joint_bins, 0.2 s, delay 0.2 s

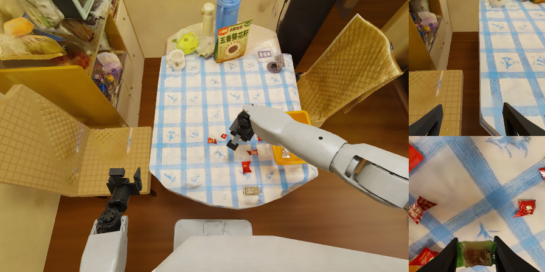R joints -39 -28 75 69 45 12 64, 534 -107 89, -1 0 -100, 55 84 -1, 35. L joints -40 7 11 -108 10 7 8, 348 344 188, 89 0 -47, 0 -100 0, 61. Torso joints -89. Base. Head 0 66. Camera 161 59 959, 40 0 -92, 0 -100 0

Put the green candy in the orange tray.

128 120 123 129 128 137 126 86 128 128 128 128 128 128 128 173 128 128 128 128 128 128
